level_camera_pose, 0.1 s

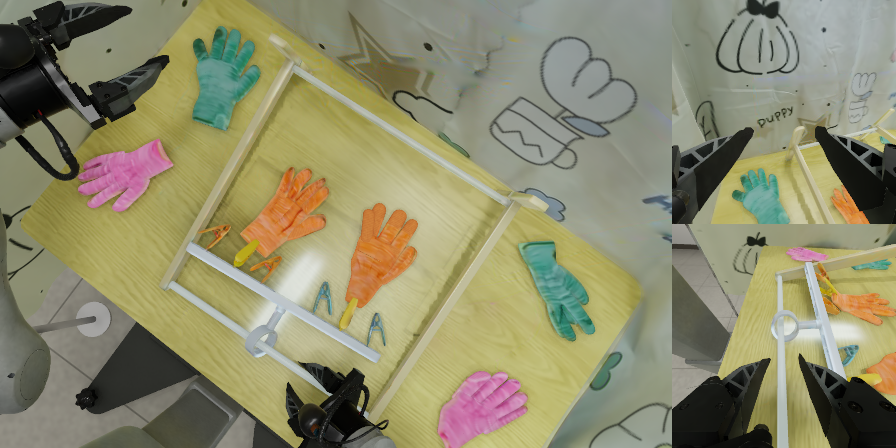R -68 716 -165, -57 72 40, 57 0 82, 43. L -233 473 277, 76 26 59, 62 -3 -78, 82. Camera 783, -1 99 11, 100 1 0
R483679209443572540557500582043 L442618319576526559562497422082

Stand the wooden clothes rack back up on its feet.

R482680208443573538555500583042
